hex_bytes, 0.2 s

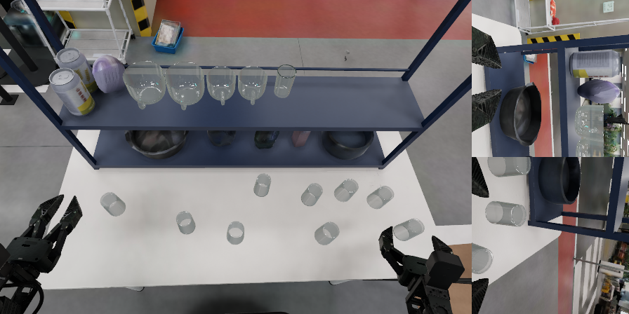R 486 713 200, 34 38 86, 94 -17 -29, 93. L -382 644 241, 10 26 96, 99 0 -10, 28. Camera 849, 3 87 49, 100 -3 0

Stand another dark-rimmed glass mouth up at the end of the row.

71F9177BF7517339FF025800800800800800800AFF
